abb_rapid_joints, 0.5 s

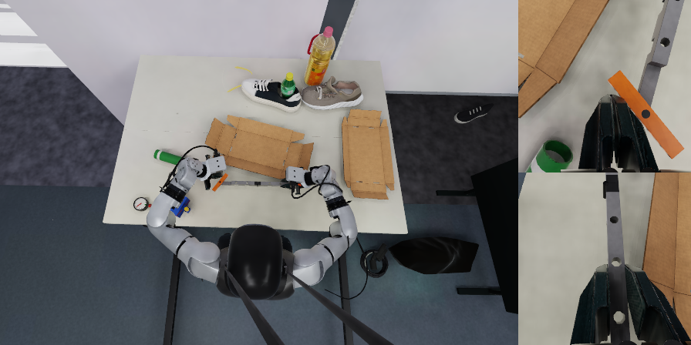R joints -47 -53 34 14 26 14 75, 295 -85 69, -3 76 -64, 100 4 -1, 13. L joints -59 68 -49 5 -30 37 -64, 314 152 68, 16 -51 -85, -95 -30 0, 0. Camera 14 4 1000, 33 0 -95, 6 -100 2
T_ROB_R: MoveAbsJ [-47.0,-53.1,34.0,14.0,25.6,14.3,75.4], vmax, fine, tool0;
T_ROB_R: g_MoveTo 12.8;
T_ROB_L: MoveAbsJ [-59.3,67.6,-49.4,5.2,-30.3,36.8,-64.5], vmax, fine, tool0;
T_ROB_L: g_MoveTo 0.0;

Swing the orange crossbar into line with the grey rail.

T_ROB_R: MoveAbsJ [-47.0,-53.1,34.0,14.0,25.6,14.3,75.9], vmax, fine, tool0;
T_ROB_R: g_MoveTo 0.0;
T_ROB_L: MoveAbsJ [-57.2,68.3,-47.5,-7.0,-34.8,45.7,-57.3], vmax, fine, tool0;
